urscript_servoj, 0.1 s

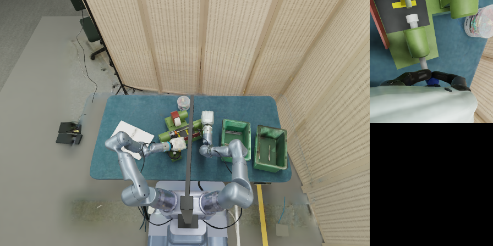R joints 71 -102 22 -72 -15 76 -54, 566 -97 162, 33 8 -94, 92 21 34, 0, tips 2 108 95, -19 116 128, -26 79 87, -42 75 79, -59 69 78. L joints -69 -73 6 -96 81 36 25, 360 72 101, 6 7 -100, 16 -98 -6, 37, tips 3 88 121, 21 123 145, 30 69 105, 44 68 91, 58 62 77. Camera -152 -7 1407, 48 3 -88, 3 -100 -2
servoj([1.2456, -1.7723, 0.3829, -1.2567, -0.2616, 1.3208, -0.9378]) # right
rq_move(255) # right
set_thumb([0.002, 0.108, 0.095]) # right
set_index([-0.019, 0.116, 0.128]) # right
set_middle([-0.026, 0.079, 0.087]) # right
set_ring([-0.042, 0.075, 0.079]) # right
set_little([-0.059, 0.069, 0.078]) # right
servoj([-1.2085, -1.2747, 0.1090, -1.6799, 1.4097, 0.6287, 0.4414]) # left
rq_move(163) # left
set_thumb([0.003, 0.088, 0.121]) # left
set_index([0.021, 0.123, 0.145]) # left
set_middle([0.030, 0.069, 0.105]) # left
set_ring([0.044, 0.068, 0.091]) # left
set_little([0.058, 0.062, 0.077]) # left

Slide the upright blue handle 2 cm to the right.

servoj([1.2373, -1.7648, 0.3798, -1.2529, -0.2618, 1.3167, -0.9373]) # right
set_index([-0.019, 0.115, 0.128]) # right
servoj([-1.2157, -1.2617, 0.1060, -1.6912, 1.4044, 0.6276, 0.4411]) # left
rq_move(144) # left
set_thumb([0.003, 0.089, 0.121]) # left
set_index([0.021, 0.122, 0.145]) # left
